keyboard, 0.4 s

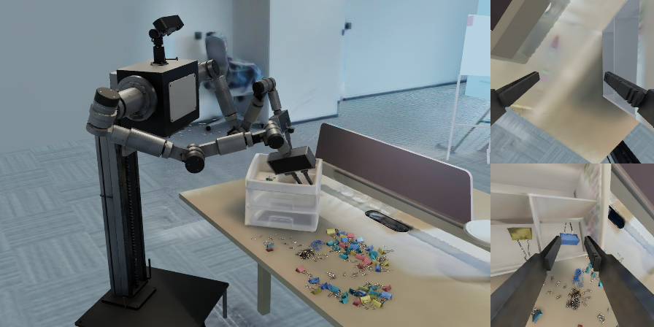R 231 744 1811, 46 82 34, 86 -32 -40, 34. L 187 726 2133, 26 96 -13, -33 -4 -94, 92. Camera 932, 0 34 94, 100 0 0

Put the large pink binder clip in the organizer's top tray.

R> a3 r42 s6 x1
